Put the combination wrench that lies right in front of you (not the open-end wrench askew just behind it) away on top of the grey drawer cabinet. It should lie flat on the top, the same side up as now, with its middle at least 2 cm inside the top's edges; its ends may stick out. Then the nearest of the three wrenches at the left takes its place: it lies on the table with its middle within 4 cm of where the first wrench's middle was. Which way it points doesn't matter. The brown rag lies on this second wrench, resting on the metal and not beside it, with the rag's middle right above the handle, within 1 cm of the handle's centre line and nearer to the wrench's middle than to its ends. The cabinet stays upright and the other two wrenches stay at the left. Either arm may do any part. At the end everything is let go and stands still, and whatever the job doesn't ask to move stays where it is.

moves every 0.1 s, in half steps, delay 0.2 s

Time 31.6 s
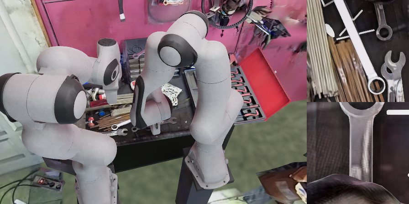C553 R497794441499600497471503596068e524642422 L456746449498600494507494400050e434631354

R495514503
R495512503
R495512503
R498510501
R500506502
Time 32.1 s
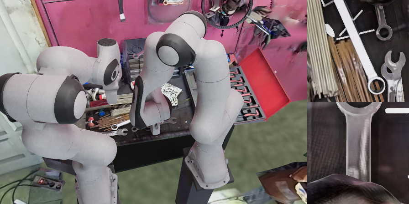C553 R497795442499600496471503596068e523643423 L456746449498600494507494400050e434631354

hold
hold
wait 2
R500498500500500500514
R500498500500500500510
R500498500500500500508
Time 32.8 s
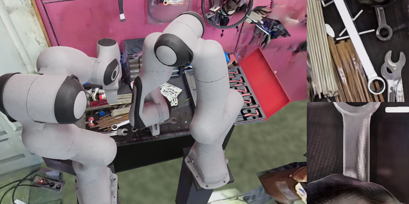C553 R496797442499600496471503596069e522644425 L456746449498600494507494400050e434631354

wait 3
R500486500
R502476500
R502458500
R498440500
R500412508
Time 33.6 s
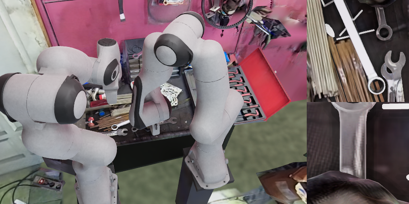C553 R497796443500600496472503596076e523643423 L456746449498600494507494400050e434631354

R504390517
R518370529
R531358534
R538354538
R539354541497504505500
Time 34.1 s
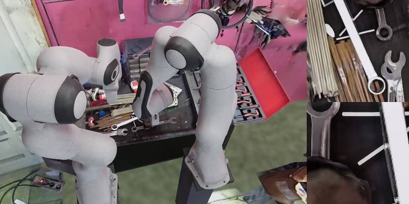C553 R497782452502600498469503595076e536636413 L456746449498600494507494400050e434631354

R532392520
R520432503
R512468486
R509490480
R512500478
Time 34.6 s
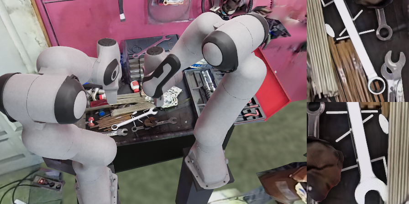C553 R500764460498600496471503596076e559630406 L456746449498600494507494400050e434631354

R512500478
R509498480
R504494484
R500492490
R498490493
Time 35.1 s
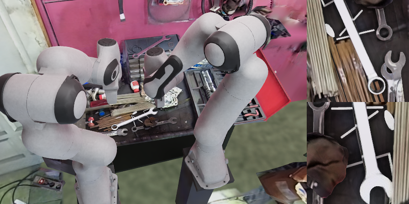C553 R502765458500600496471504596076e560630405 L456746449498600494507494400050e434631354

R499492498
R498496500
hold
hold
R501504502
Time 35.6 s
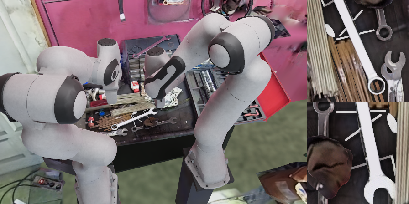C553 R501763457499600496471503596076e563630404 L456746449498600494507494400050e434631354

R501504502
R501504502
R501504502
R500504502
R500504502
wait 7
R500504502
R500502502
hold
hold
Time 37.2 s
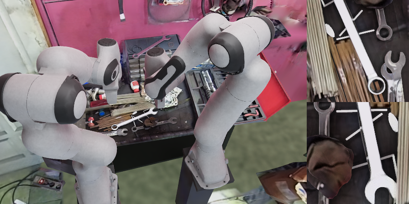C553 R502764457499600496471504596076e562630404 L456746449498600494507494400050e434631354

done
